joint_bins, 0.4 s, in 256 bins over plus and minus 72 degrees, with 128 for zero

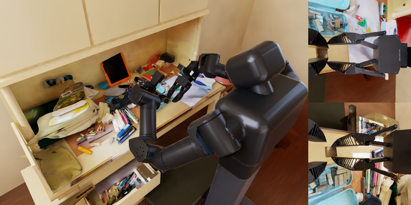R joints -43 -39 43 -104 -18 40 64, 472 -41 88, 2 77 -64, 100 -3 0, 37. L joints -41 25 -35 -101 -1 44 -78, 473 -5 103, -3 -77 -64, -100 4 0, 18. Camera -212 686 930, 57 -49 -66, -65 -76 0

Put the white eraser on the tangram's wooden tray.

128 129 128 128 128 129 127 11 128 128 128 128 128 128 128 10
